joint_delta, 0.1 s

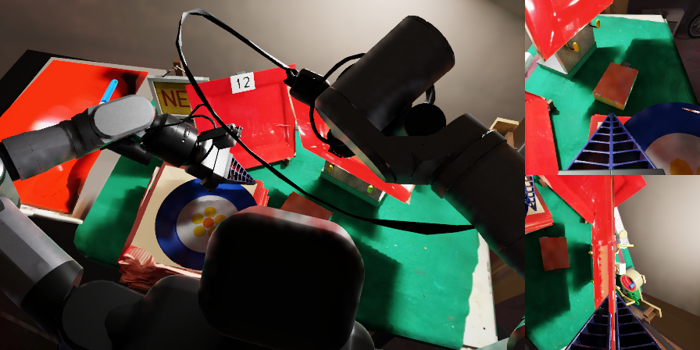R joints -4 -165 -49 -94 42 -71 72, 388 -86 345, 58 5 -81, 78 -31 54, 6. L joints -89 91 -80 -106 -24 -48 -17, 376 95 125, 7 -84 -54, -100 -9 0, 0. Camera -76 -40 843, 55 13 -83, 24 -97 0

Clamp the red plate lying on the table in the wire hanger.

R507502502509504508492494
